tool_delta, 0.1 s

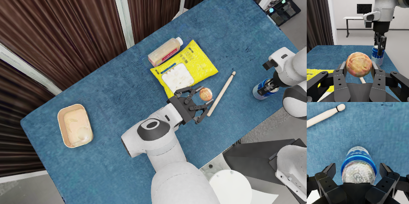R 458 915 260, 0 100 0, 83 0 56, 85. L 178 815 195, 79 26 55, 57 0 -82, 45. Camera 1007, 0 98 21, 100 0 0

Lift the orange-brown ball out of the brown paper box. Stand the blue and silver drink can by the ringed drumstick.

R499500464503500500500 L500500500500500500460
